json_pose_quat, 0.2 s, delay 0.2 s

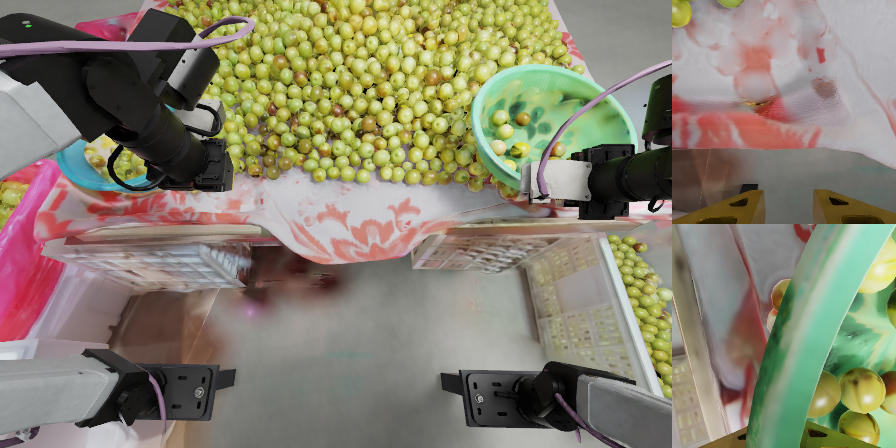R 312 -361 515, 44 -5 -90, 90 0 44, 8. L 298 198 544, 24 2 -97, 1 -100 -2, 18. Camera 54 2 923, 42 1 -91, 2 -100 -1
{"right": {"position": [0.312, -0.361, 0.515], "rotation": [0.178, 0.692, 0.685, 0.140], "gripper": 0.008}, "left": {"position": [0.298, 0.198, 0.544], "rotation": [0.008, -0.992, -0.002, -0.123], "gripper": 0.018}}

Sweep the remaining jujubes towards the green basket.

{"right": {"position": [0.309, -0.358, 0.486], "rotation": [0.158, 0.689, 0.694, 0.136], "gripper": 0.000}}
